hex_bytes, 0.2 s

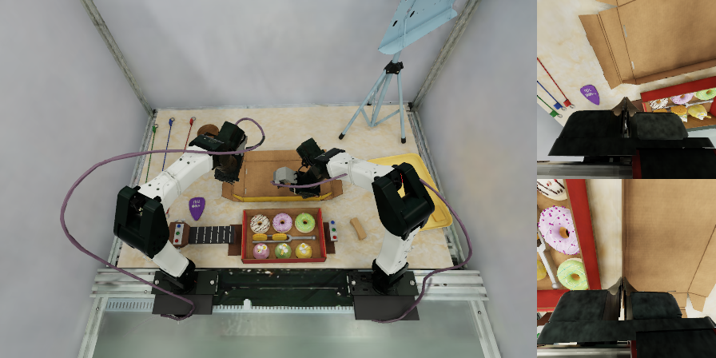R 84 913 451, -44 90 2, 1 -2 100, 3. L -157 828 468, 9 94 33, 97 0 -26, 0. Camera 960, -4 87 50, 100 4 0

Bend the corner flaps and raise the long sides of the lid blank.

8048057FF800800800FFF800800800800800800FFF
